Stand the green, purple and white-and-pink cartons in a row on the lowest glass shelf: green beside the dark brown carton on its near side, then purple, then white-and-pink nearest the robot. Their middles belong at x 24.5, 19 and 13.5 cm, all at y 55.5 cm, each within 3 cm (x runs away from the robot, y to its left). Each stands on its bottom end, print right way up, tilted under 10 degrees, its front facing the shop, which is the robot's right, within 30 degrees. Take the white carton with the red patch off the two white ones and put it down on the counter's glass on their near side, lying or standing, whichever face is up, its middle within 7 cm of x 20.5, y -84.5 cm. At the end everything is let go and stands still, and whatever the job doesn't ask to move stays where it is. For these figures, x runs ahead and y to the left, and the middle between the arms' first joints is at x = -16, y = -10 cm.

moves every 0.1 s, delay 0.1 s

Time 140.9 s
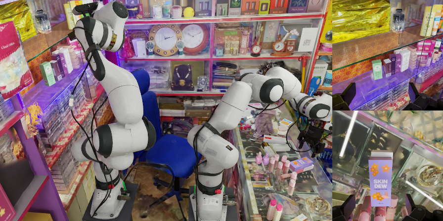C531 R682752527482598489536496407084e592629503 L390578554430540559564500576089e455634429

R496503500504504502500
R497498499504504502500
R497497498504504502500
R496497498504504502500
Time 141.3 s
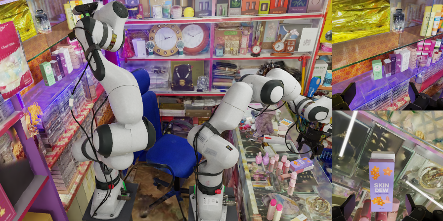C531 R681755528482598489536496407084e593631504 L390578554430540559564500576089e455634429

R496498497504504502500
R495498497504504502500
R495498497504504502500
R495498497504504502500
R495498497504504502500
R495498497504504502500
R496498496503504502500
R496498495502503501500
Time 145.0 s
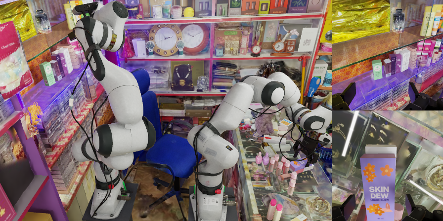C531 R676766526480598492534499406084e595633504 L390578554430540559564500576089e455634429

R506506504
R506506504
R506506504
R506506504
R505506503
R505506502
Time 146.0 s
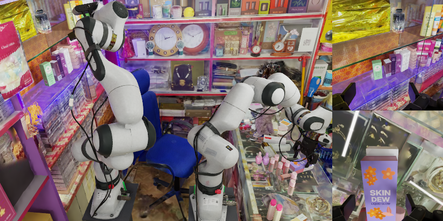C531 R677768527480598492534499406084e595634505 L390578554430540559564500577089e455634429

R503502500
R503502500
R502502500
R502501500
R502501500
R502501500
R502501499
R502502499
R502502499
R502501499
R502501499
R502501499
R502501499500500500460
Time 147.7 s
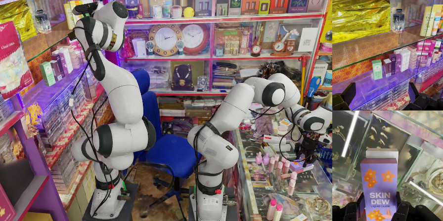C531 R678768527481598492534499406048e595634505 L390578554430540559564500577089e455634429

R501501499500500500460
R501501499500500500460
R501501499500500500460
hold
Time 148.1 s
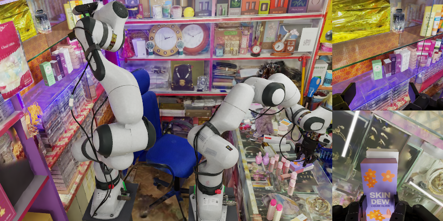C531 R678768527481598492534499406045e595634505 L390578554430540559564500577089e455634429

hold
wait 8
R501494500
R502488500
R503474500
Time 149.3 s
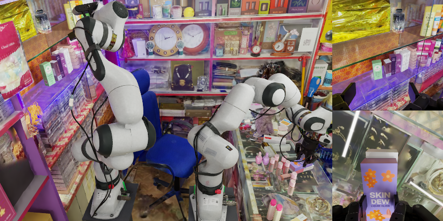C531 R678768527481598493534500406045e596634504 L390578554430540559564500577089e455634429

R502461499
R499443498
R495427496
R485413503499498501490
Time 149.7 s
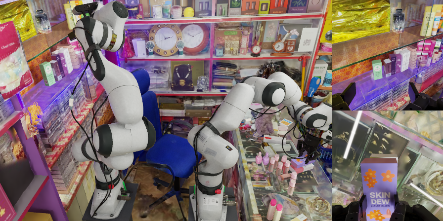C531 R681761528482598494534501406045e594632503 L390578554430540559564500577089e455634429

R475405512499495499490
R458411529500492497490
R443420543500489495490
R428437553500487493490
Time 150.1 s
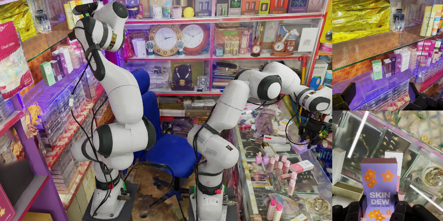C531 R679738535484599496540503408045e586622500 L390578554430540559564500577089e455634429

R419450557500486493490
R418462558502485492490
R421470558503485491490
R422475555504485490490
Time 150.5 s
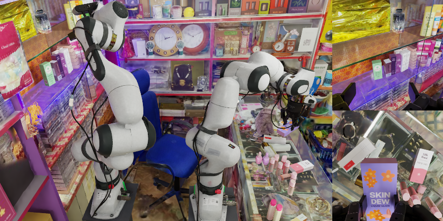C531 R661723558491600497554502416045e572612499 L390578554430540559564500577089e455634429

R423477553505485490490
R421476549505484490490
R419474546506483491490
R416471540507483491490
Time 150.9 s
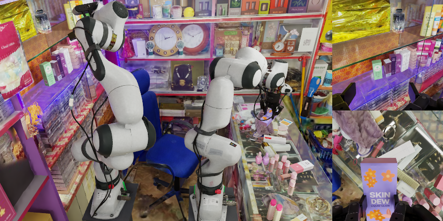C531 R640718580500600503569503427045e562607497 L390578554430540559564500577089e455634429

R414468536507483491490
R412467530508483491490
R410466526508483491490
R409465521509483491490
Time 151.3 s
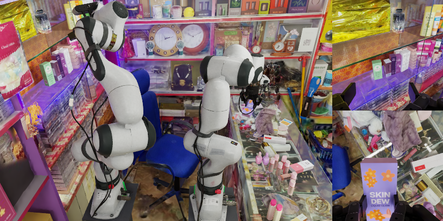C531 R615711597505599513582503443045e552603493 L390578554430540559564500577089e455634429

R409465517509483492490
R409464513510483493490
R410464511510483493490
R410464508511483494490
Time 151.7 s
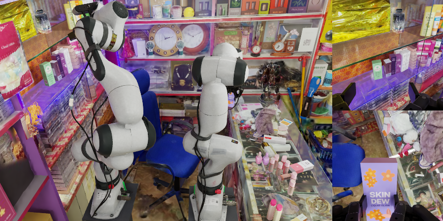C531 R588701609507597524592503460045e544600486 L390578554430540559564500577089e455634429

R409464507511483494490
R409464504511483495490
R409464503511483496490
R410463501511483497490
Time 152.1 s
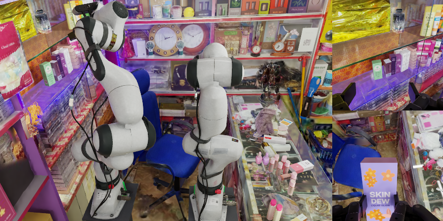C531 R560691617506593536598502479045e538599480 L390578554430540559564500577089e455634429

R410463500512483498490
R409463498512482500490
R409464497512482501490
R409464495511482501490
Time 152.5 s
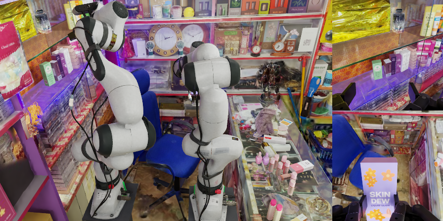C531 R532681622500588548600501498045e535599475 L390578554430540559564500577089e455634429

R410464494511482501490
R409463493511481502490
R408462493511481503490
R408461492511481503490
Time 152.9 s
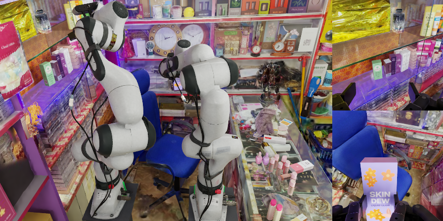C531 R504671624488582556598502518045e532599472 L390578554430540559564500577089e455634429

R408462491511482504490
R407463489511482505490
R407466488511481505490
R406469486511481506490
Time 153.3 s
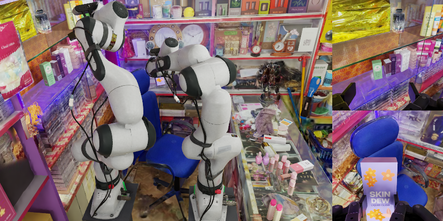C531 R476660622474574562593502536045e531599472 L390578554430540559564500577089e455634429

R405471486510481506490
R405472482509482507490
R404473478509482507490
R405474472509482508490
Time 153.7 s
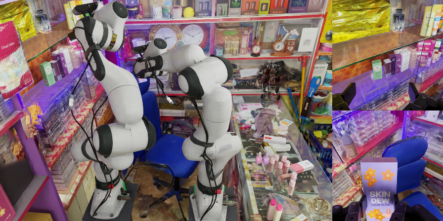C531 R448651617459565563584501554045e529599474 L390578554430540559564500577089e455634429

R406475466509483508490
R409476460509483508490
R411477455508484508490
R412478452508484509490
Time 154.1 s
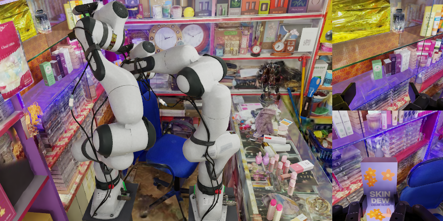C531 R420644607443556560573501568045e526600477 L390578554430540559564500577089e455634429

R412478450508484509490
R412479451507484509490
R411479452507485509490
R409480455507485510490
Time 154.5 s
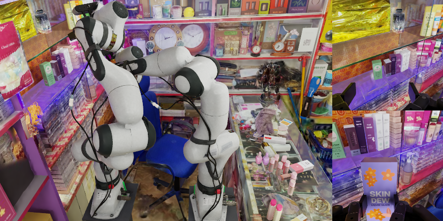C531 R394639592430546554561501579045e522601481 L390578554430540559564500577089e455634429

R406480457507485511490
R402483462507485510490
R399484466507486511490
R400488475506488511490
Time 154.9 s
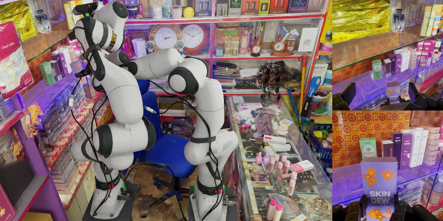C531 R369634578418536546549501587045e514605489 L390578554430540559564500577089e455634429

R402491483505489511490
R413494494504492509490
R423495502503494508490
R441494506503497506490
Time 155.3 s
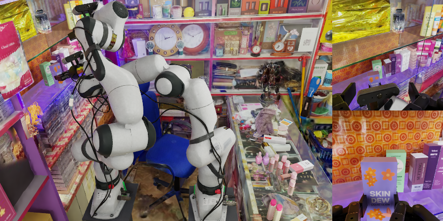C531 R344633574411527538540501592045e499615500 L390578554430540559564500577089e455634429

R453494505503498505490
R468492499503498503490
R479490493502498502490
R486490490
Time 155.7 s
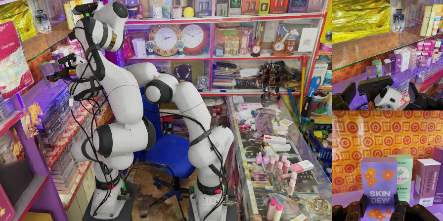C531 R332635579410522538539501592045e488625504 L390578554430540559564500577089e455634429

R491490488
R492492487
R492494486
R492495486501498499490
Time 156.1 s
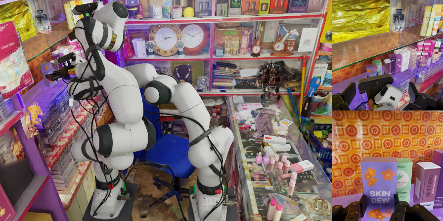C531 R332633579410520538539502592045e487627505 L390578554430540559564500577089e455634429

R492495486501498498490
R492495486501498498490
R492495486501498499490
R492495485
R492496486
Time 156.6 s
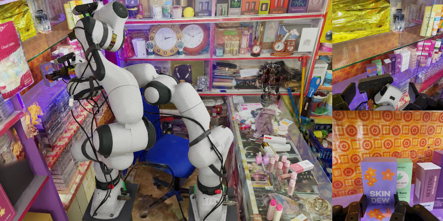C531 R331633579410520538539501592045e487627505 L390578554430540559564500577089e455634429

R492496486
R492496486
R492496486
R492496486
R493496487
R496497492
R498498497
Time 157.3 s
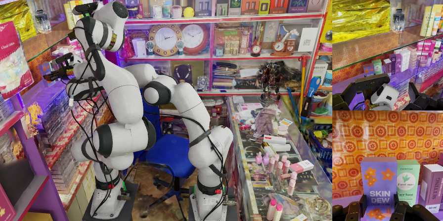C531 R330632576409520537538501593045e487627504 L390578554430540559564500577089e455634429

hold
hold
hold
hold
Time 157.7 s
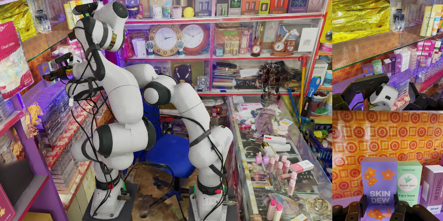C531 R329632576409520537538500593045e486627504 L390578554430540559564500577089e455634429

hold
hold
hold
hold
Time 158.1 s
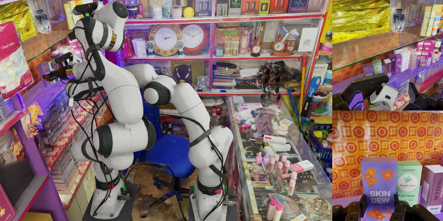C531 R329632576409521537538501593045e486627504 L390578554430540559564500577089e455634429

R494501502
R487502505500499499490
R481506507
R478510509500498501490
R481514509
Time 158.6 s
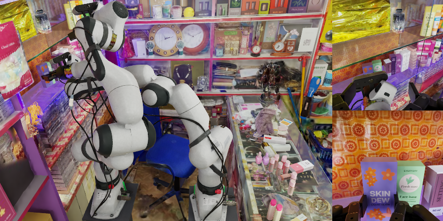C531 R327633576409523536537500593045e484629504 L390578554430540559564500577089e455634429

R486516508
R491513506
R495508503
R497504501
